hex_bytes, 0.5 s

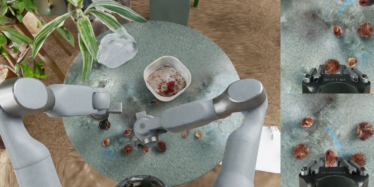R 8 1207 262, 0 100 0, 97 0 24, 26. L -171 1178 355, 0 100 0, 2 0 -100, 35. Camera 1242, -1 92 40, 100 1 0

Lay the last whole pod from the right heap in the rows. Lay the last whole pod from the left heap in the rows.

8097E98917FA7F8791FFF800800800800800800FFF
